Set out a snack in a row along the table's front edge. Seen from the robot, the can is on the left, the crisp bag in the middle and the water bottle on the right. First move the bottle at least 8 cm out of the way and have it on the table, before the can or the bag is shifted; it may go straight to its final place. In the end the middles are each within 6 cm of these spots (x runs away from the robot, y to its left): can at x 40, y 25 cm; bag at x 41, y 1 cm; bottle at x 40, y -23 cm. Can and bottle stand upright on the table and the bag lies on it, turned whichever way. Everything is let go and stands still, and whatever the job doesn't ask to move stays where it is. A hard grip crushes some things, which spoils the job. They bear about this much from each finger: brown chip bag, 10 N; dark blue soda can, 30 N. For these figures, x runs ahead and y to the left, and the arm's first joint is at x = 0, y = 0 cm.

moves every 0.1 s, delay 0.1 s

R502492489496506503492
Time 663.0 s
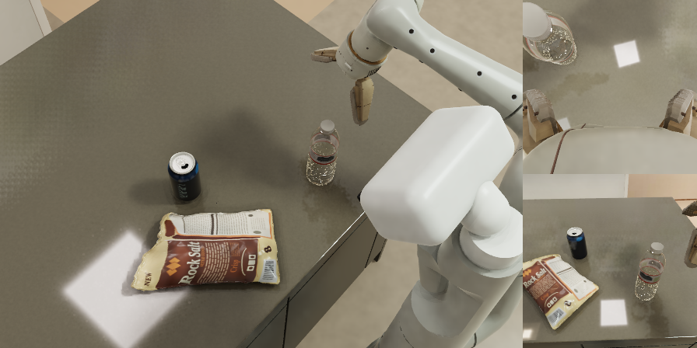C559 R544786476466594505552523418164e629749409

R504484478492511506493
R508474464489517510484
R509468455486522512487
R511467456487521511483
R509471461489518510489
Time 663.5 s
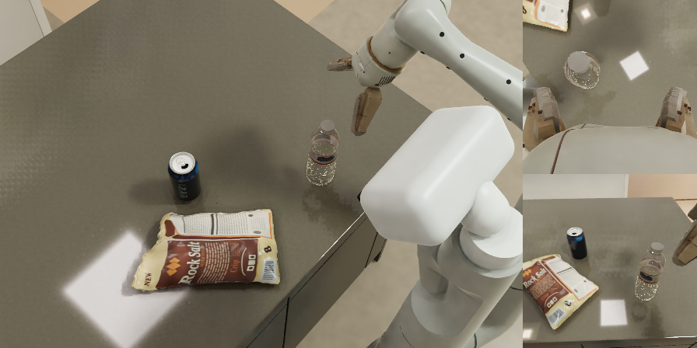C559 R546776461452588498524511404144e636747398

R507479471492513508490
R506484479494509505495
R503492489497505502500
R500498496
hold
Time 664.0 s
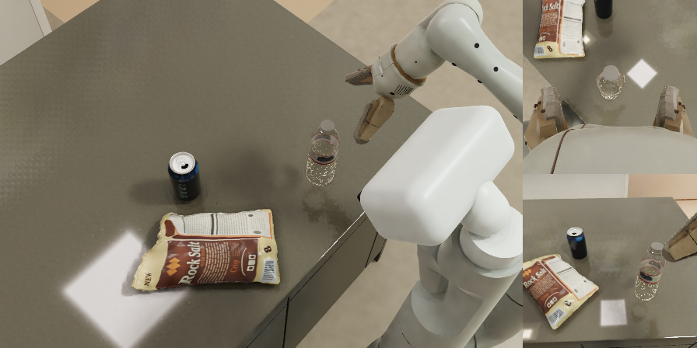C559 R549767450443582498505501400132e642746386

hold
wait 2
R496512499
R491523498
R487534497499500500495
R484540497499500500495
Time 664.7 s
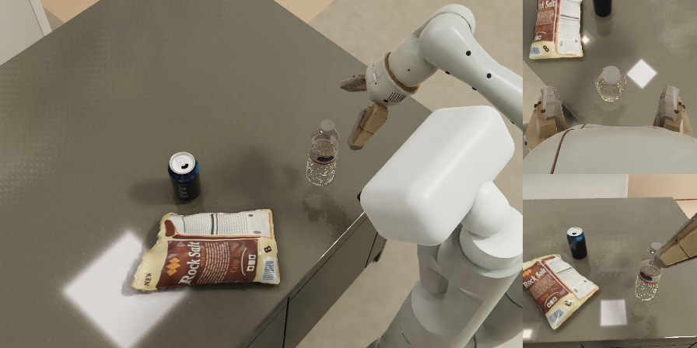C559 R546774450443582498505501400131e642746384

R485541497499499500495
R486538497
R489531498500500500491
R491526499500500500492
R493521499500500500488
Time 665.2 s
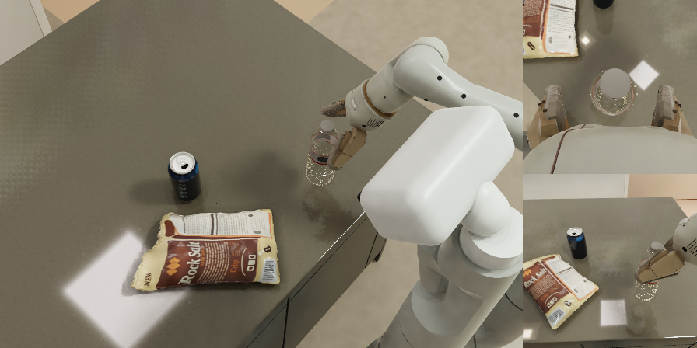C559 R539791449443582497505500400122e642746383

R493519500500500499491
R496513500500500499460
R498507500499499500460
R500502500499499500460
R500501500499500500471
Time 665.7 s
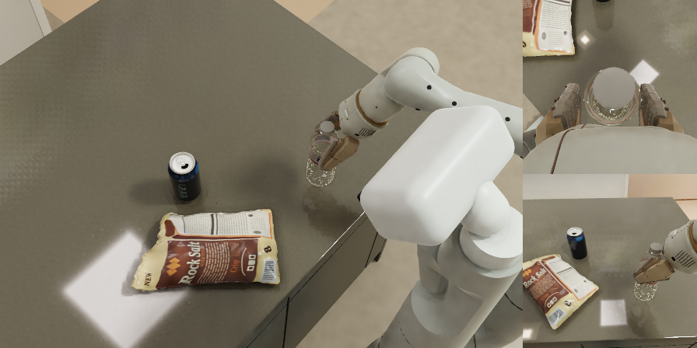C559 R536798448443582497505501400072e642746384

R500491500500500500483
R500482501500500500485
R499478502500500500485
R499479501500500500485
R499488501
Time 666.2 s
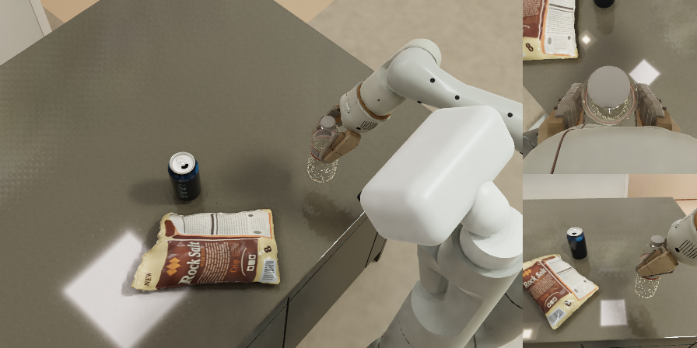C559 R536793448443582497505500400065e641746385

R499496501
hold
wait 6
R509501513
R517501525
R526503538
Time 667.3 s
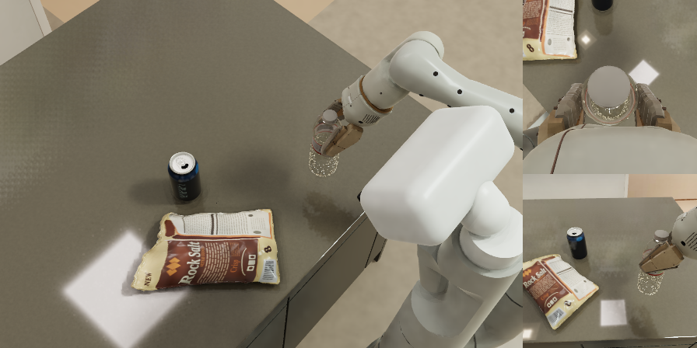C559 R538790451443582497506500400065e641746387

R531503545
R529505542500501501490
R523505534
R514510520
R507516511
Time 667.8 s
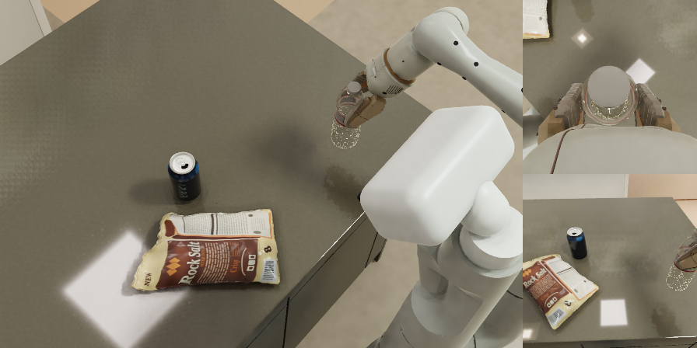C559 R551791469443582498505501400065e641748393

R503518504
R501517501
R500510499499500500514
R500504498500500500505
R500501498500500500540
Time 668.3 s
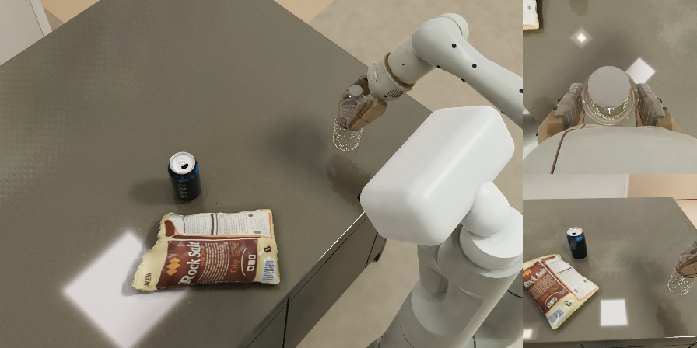C559 R553798473443582498505501400070e641748395

R500500498500499500540
R500500498500499500534
R499500499500500500514
R499499499
hold
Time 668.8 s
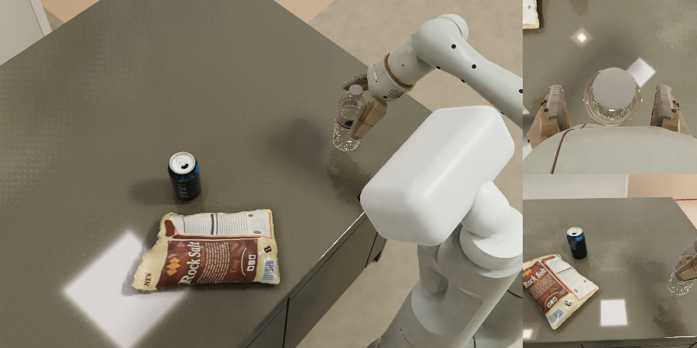C559 R553798472443582498505501400117e641748395

hold
R503485500
R506470500
R509451502500500501509
R511440502500500501509
R507443500501500501510
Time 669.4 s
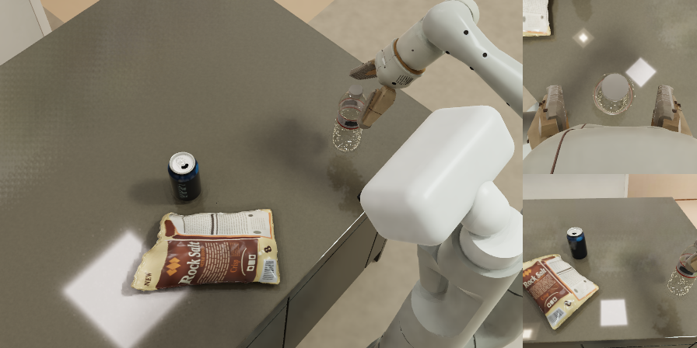C559 R555787472443582497505500400121e641748395

R502451498501500500506
R487468489501499499500
R474482480501497499500
R459495467502496498500
R451502460502496498500
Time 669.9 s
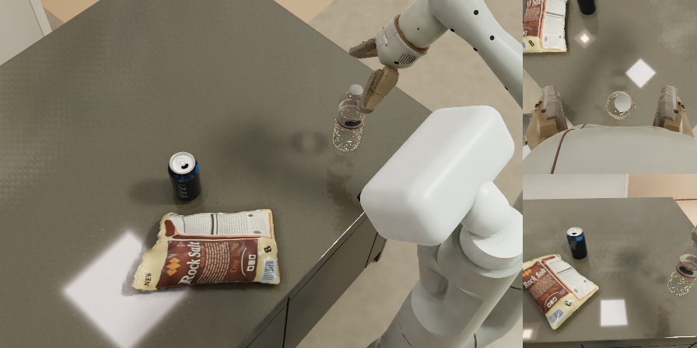C559 R550766466444583497507501400130e637748400

R448509456503492496500
R449514458504490494500
R448517457504489494500
R449519458504490494500
R449520458504490494500
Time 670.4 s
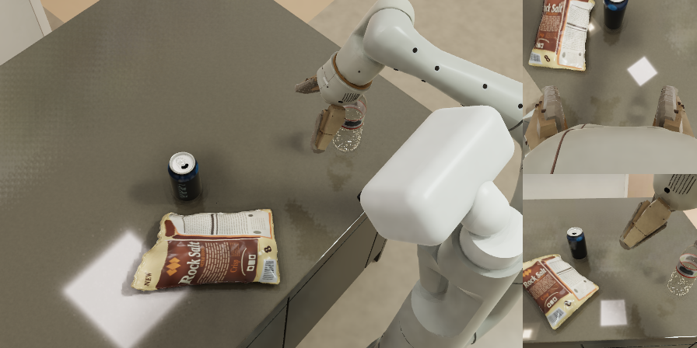C559 R527771447451587495519505402130e631747402

R448520458504490495500
R448521459504490495500
R448522459503490494500
R448523458503490493500
R447522458503490494500
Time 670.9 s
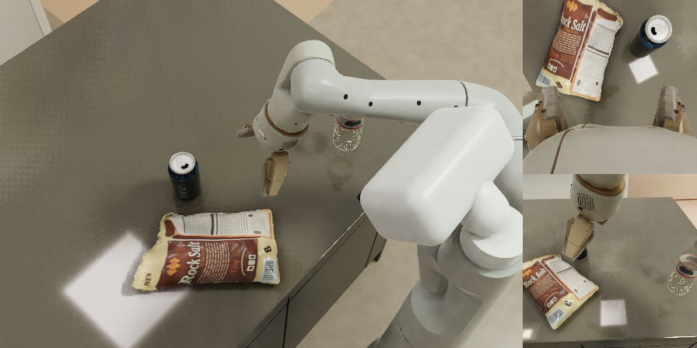C559 R501781426460592494535509407130e614747413

R447522458503489495500
R448522459503490494500
R448522458503490494496
R447523457503490494500e428506500
R447523458503491494500e428506493
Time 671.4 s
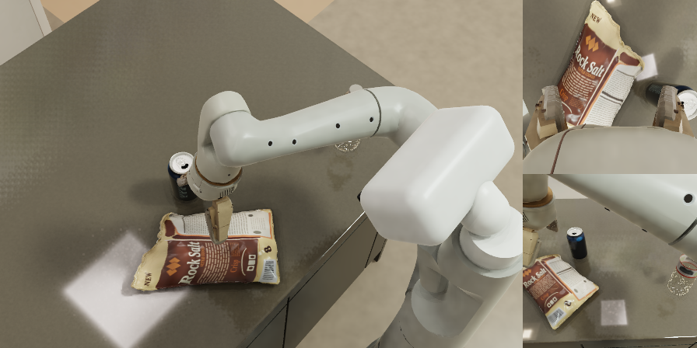C559 R473792404472596495553511416128e580751422

R448522459504491494500
R455519464503492495500
R460519468502493495500
R471514480502495496500
R480511485501496497500e476499483
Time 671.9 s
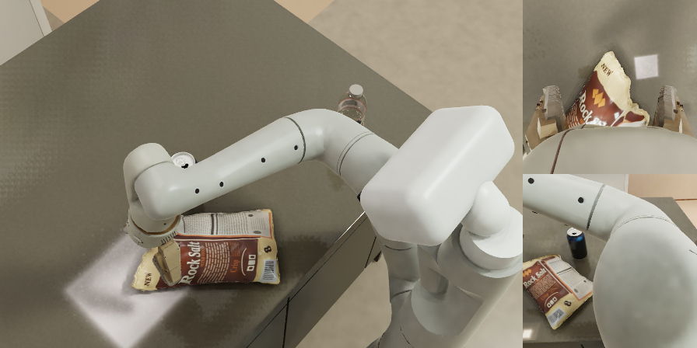C559 R451801386481598496565510425127e550756417

R490505494e491495488
R497500498
hold
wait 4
R500515501501500497500
R501530501502500494500
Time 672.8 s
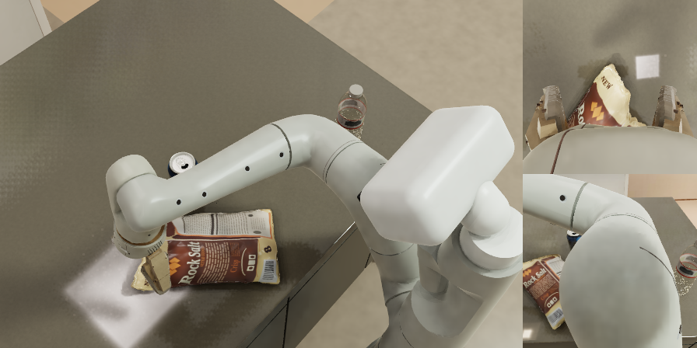C559 R447803383483598496567509427127e545755413

R500543501503501491500
R500548502503501489500
R504541504502500491500e488501492
R508532505502500493500e496496492
R514513510502500497500
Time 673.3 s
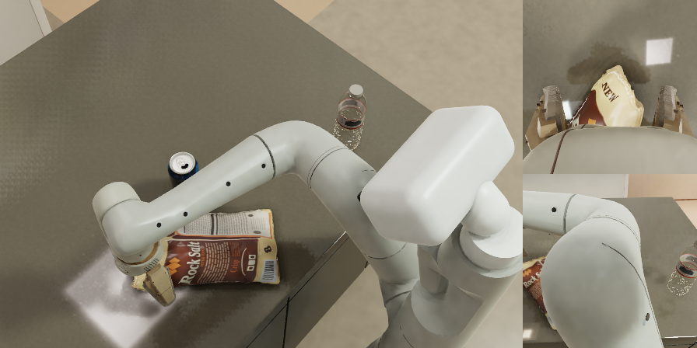C559 R449823384498600501568502427127e539758412

R518505511
R521499513
R522498511
R528498510499497500500e530487504
R534499509499493500500e536485504
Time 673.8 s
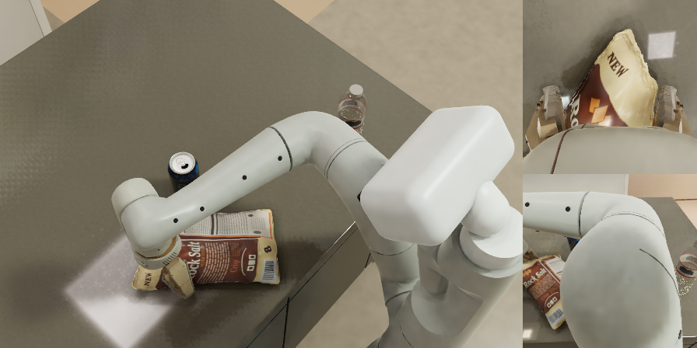C559 R458826390500600502569501428127e548754414

R537496511501491501500
R539496511500491501500
R539496512500491500500
R538497515500490500500
R537498518500490500500
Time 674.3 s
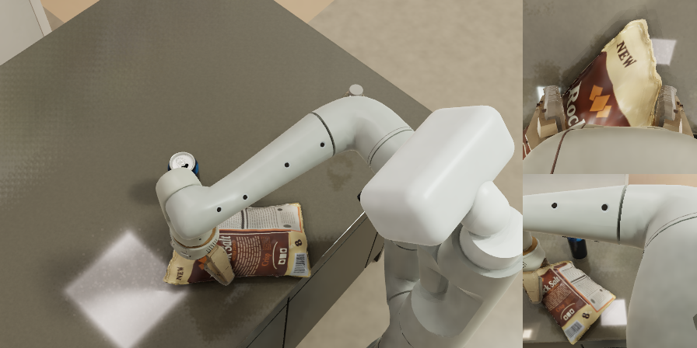C559 R477825395500600502580501441127e567749417

R536497521500490501500
R533497523500490501500
R532497525500491500500
R526498523500493500500
R521498520500494500500
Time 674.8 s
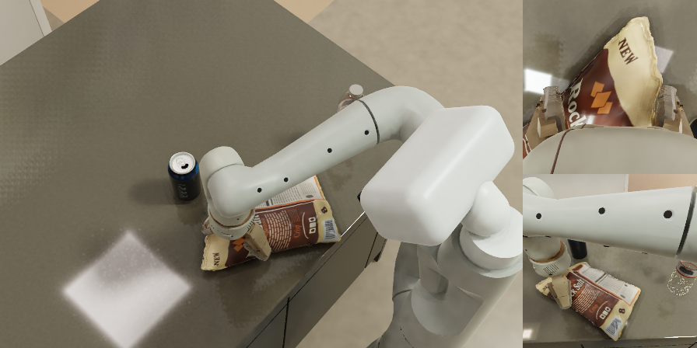C559 R494824406500600502590501457127e585747419

R511499511
R504500504
R500500500
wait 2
R496487495499501501500
R491474490499502501500
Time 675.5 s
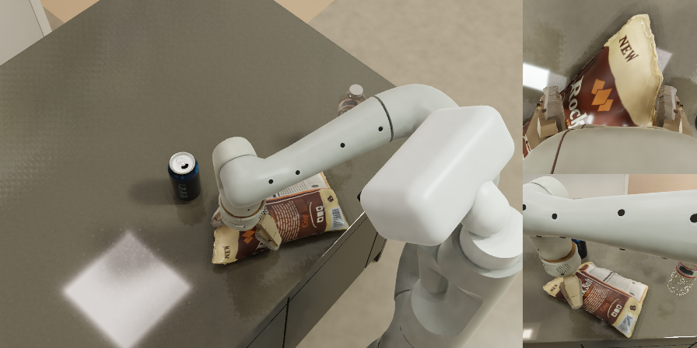C559 R498823410500600502592501461127e591747419

R489458496497509505500
R489449504494516509500
R488454516493521511500
R486463521492522511500
R482473528491526513500
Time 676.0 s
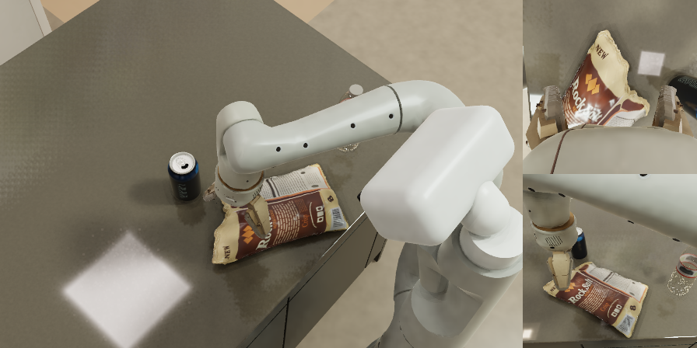C559 R493804411489599496581507442127e592747419

R479479533490529514500
R479482537490529514500
R477483538490529515500
R477485538490529514500
R479486537490528513500
